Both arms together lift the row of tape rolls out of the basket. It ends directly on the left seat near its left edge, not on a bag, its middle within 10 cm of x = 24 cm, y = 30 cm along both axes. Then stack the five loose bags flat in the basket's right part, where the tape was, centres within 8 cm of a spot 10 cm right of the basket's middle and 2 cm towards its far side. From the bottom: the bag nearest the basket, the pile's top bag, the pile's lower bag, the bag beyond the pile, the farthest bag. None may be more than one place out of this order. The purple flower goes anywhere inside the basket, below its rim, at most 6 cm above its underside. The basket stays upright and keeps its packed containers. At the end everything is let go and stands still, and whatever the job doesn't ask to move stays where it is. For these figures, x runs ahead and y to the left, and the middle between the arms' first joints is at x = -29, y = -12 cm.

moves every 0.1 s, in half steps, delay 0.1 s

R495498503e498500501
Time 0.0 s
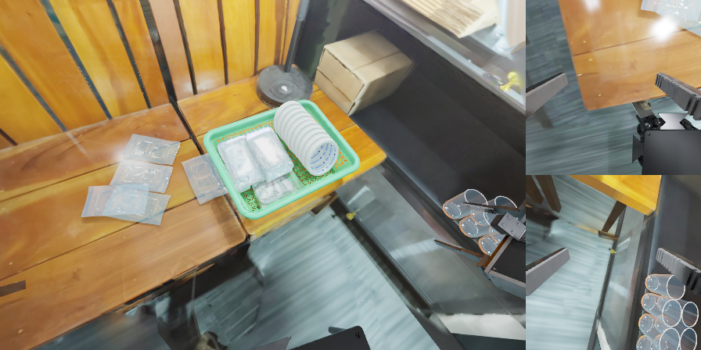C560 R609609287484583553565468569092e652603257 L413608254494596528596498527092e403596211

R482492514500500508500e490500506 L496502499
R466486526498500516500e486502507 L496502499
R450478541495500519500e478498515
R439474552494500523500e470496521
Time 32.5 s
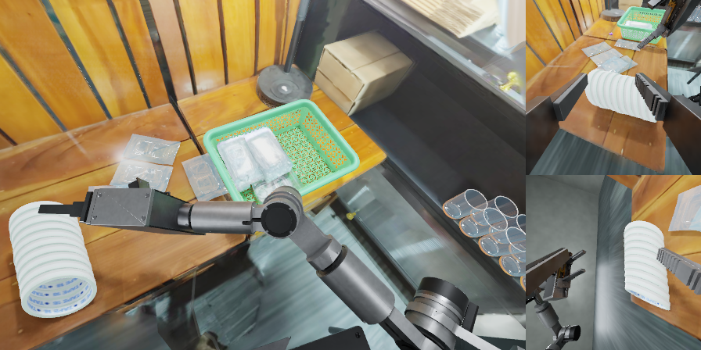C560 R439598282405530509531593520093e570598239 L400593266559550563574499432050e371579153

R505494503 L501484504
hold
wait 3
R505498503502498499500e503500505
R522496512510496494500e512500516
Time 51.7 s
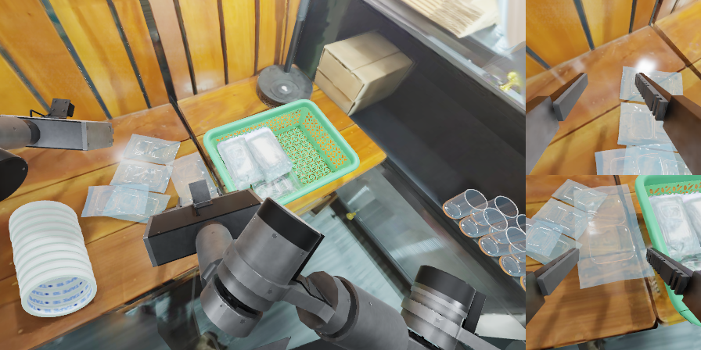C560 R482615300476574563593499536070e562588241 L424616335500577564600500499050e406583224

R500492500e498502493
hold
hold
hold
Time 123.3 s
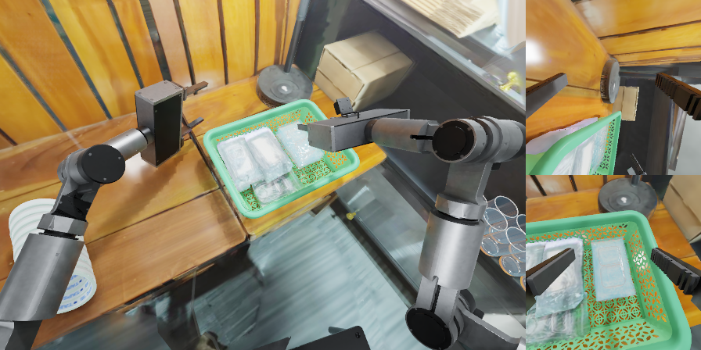C560 R544608345476570567594500533080e578601245 L478616362547531583515405527092e442594227

L515514506
L517514506
L517514506500502500500
L517514505
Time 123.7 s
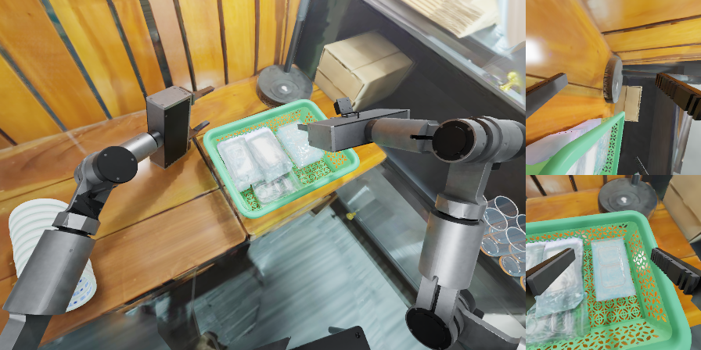C560 R544608345476570567594500533080e578601245 L482620363548531582515405527092e443592228

L515512506
L515514506500502500500
L515516504
L517516505
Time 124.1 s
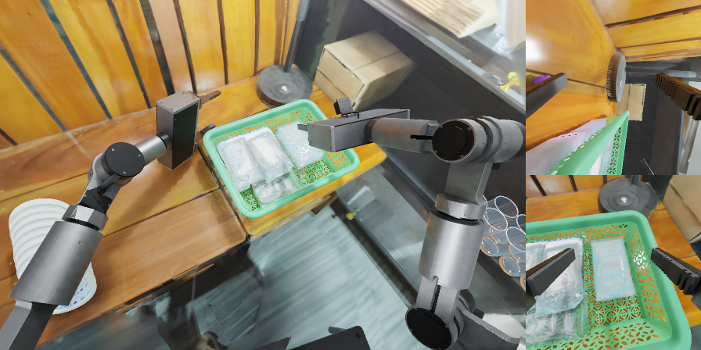C560 R544608345476570567594500533080e578601245 L486623364549531582516405527092e444589230

L512510503
L504504501
L500504500
L500504500
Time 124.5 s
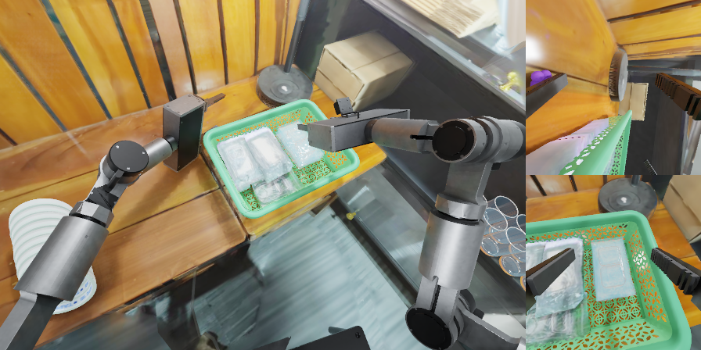C560 R544608345476570567594500533080e578601245 L488626365549531581516405527092e445587232

L500504500
L502502501
L501504502
hold
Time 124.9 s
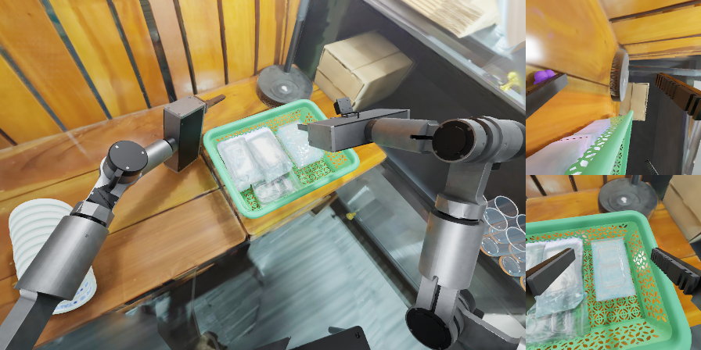C560 R544608345476570567594500533080e578601245 L488627365549531581516405526092e445586232

L499496502
L497498495
L492498490
L491502487
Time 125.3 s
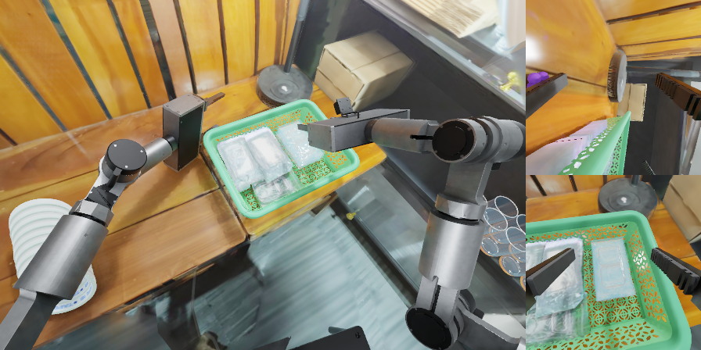C560 R544608345476570567594500533080e578601245 L487625365549530582515405526092e445587232

L491504487
L491502487
L491502487
L493504488
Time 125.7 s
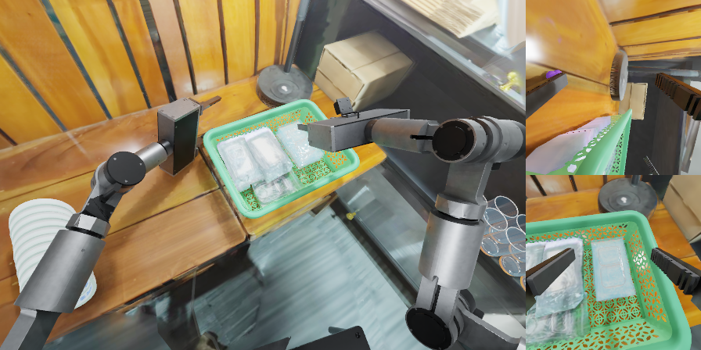C560 R544608345476570567594500533080e578601245 L485626362549530582516405526092e444593228

L493504488
L496502493
hold
L498490501
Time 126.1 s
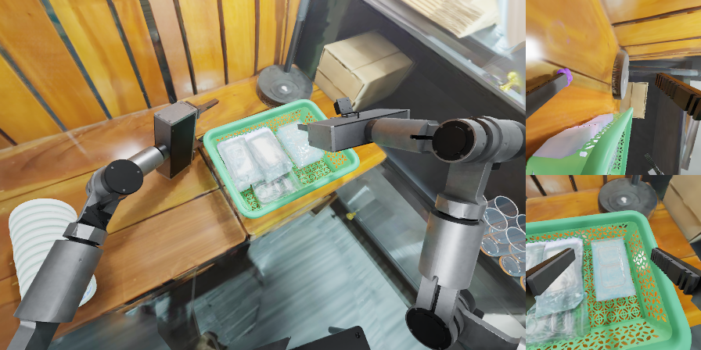C560 R544608345476570567594500533080e578601245 L484626360549531582516405526092e443596226

L498480501
L484466506
L472458511
L468454512
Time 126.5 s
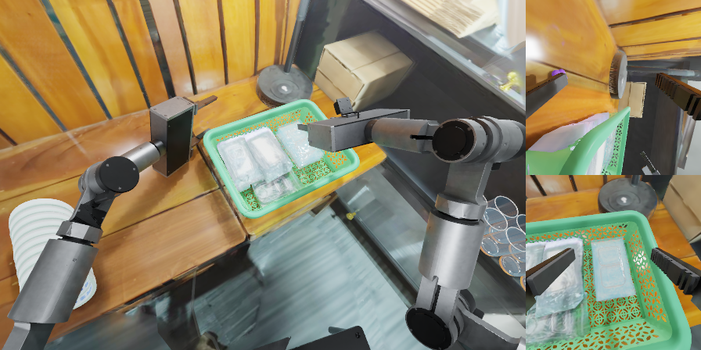C560 R544608345476570567594500533080e578601245 L482622360549531581516405527092e442595226

L468452512
L482474508
L495494503
hold
